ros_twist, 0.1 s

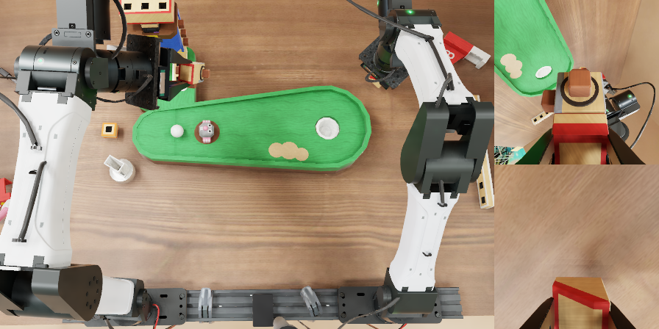R 493 -276 46, 14 -14 -98, -75 -66 -2, 31. L 369 127 297, 36 -62 -70, 84 -12 54, 31. Camera 32 22 907, 28 1 -96, -1 -100 -1

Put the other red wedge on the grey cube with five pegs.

right_twist: {linear: {x: -0.047, y: 0.062, z: 0.069}, angular: {x: 0.35, y: -0.13, z: 0.21}}
right_gripper: {position: 0.019}
left_twist: {linear: {x: -0.005, y: -0.008, z: 0.002}, angular: {x: 0.07, y: -0.28, z: -0.25}}
left_gripper: {position: 0.019}
